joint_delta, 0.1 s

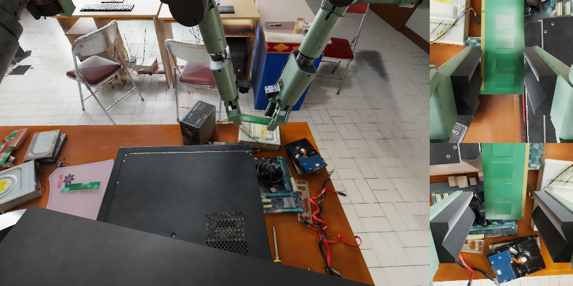R joints 17 75 -11 -68 118 72 -36, 559 -65 267, -3 17 -98, 99 17 0, 45. L joints -22 70 8 -94 -109 61 -7, 542 35 278, 5 -29 -96, -98 -18 0, 29. Torso joints 597. Base. Head 12 52. Camera 103 12 708, 60 12 -79, 21 -98 1

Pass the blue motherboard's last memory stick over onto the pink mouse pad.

R501497500499501502497502 L500499500497501500500495 B500500500 E500499
